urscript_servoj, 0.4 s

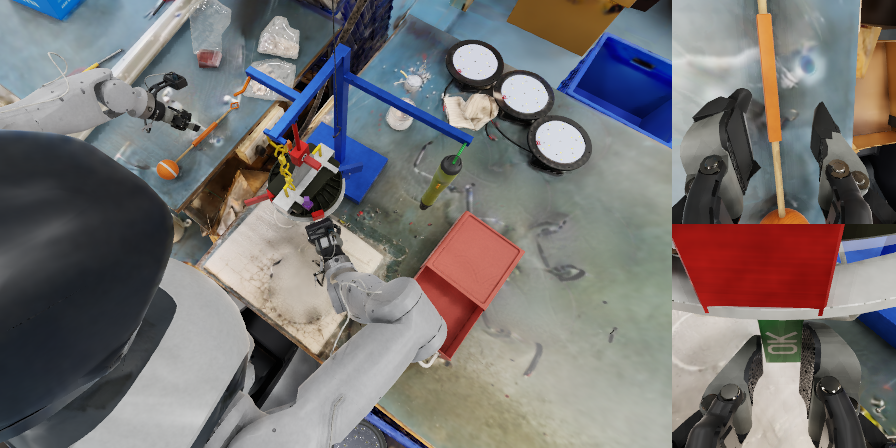R joints 2 -77 -69 -88 16 11 -63, 418 12 74, 53 83 -17, 84 -54 1, 24. L joints -140 11 158 -75 -11 -13 -40, 431 512 86, 42 -23 -88, 1 -97 26, 35. Camera 190 -218 992, 25 18 -95, 58 -81 0
servoj([0.0339, -1.3436, -1.2121, -1.5419, 0.2878, 0.1997, -1.0929]) # right
rq_move(205) # right
servoj([-2.4479, 0.2004, 2.7493, -1.3045, -0.1896, -0.2221, -0.6967]) # left
rq_move(182) # left

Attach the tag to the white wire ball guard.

servoj([0.0385, -1.3432, -1.2119, -1.5450, 0.2910, 0.2046, -1.0869]) # right
rq_move(255) # right
rq_move(181) # left
